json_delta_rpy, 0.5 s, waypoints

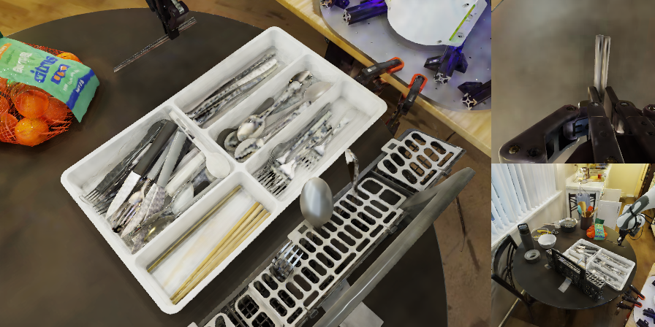R 420 -307 63, -2 2 -100, 0 100 2, 10. Camera 668 192 536, -31 -34 -89, -75 66 0

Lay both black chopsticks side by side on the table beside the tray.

{"arm": {"position": {"x": 15.5, "y": -11.1, "z": -42.2}, "rotation": {"roll": -1.3, "pitch": -1.2, "yaw": 0.4}, "grip": 0.00}}
